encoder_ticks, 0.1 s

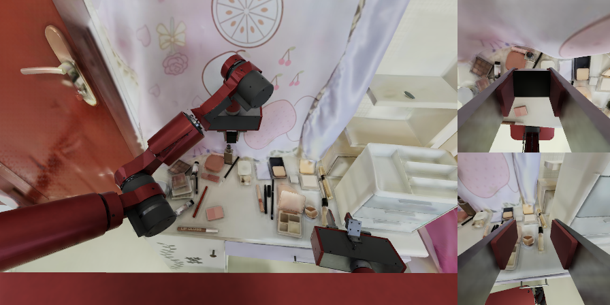R joints 100 -74 -133 -145 -34 99 40, 332 -289 167, 89 -17 -42, -18 -98 0, 40. L joints -137 -127 132 -62 1 109 -53, 600 -11 195, 26 0 -97, 0 -100 0, 33. Torso joints 548. Base. Head 0 50. Camera 95 0 708, 65 0 -76, 0 -100 0
3191,1204,534,393,1664,3180,2505,40,493,608,3554,1345,2064,3285,1441,33,548,0,0,2048,2048,2617

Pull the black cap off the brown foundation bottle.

3191,1204,534,393,1664,3180,2505,39,504,609,3556,1339,2066,3283,1449,0,548,0,0,2048,2048,2616
